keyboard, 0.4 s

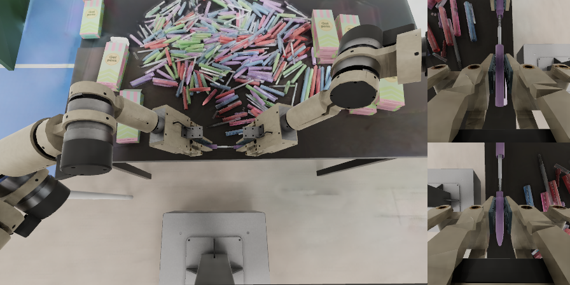R 77 539 147, -37 93 0, 0 0 100, 10. L -21 536 147, 50 86 1, 1 0 -100, 10. Base. Head 0 74. Camera 592, 0 96 28, 100 0 0

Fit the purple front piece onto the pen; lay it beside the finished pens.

R> a4 x10 L> x10
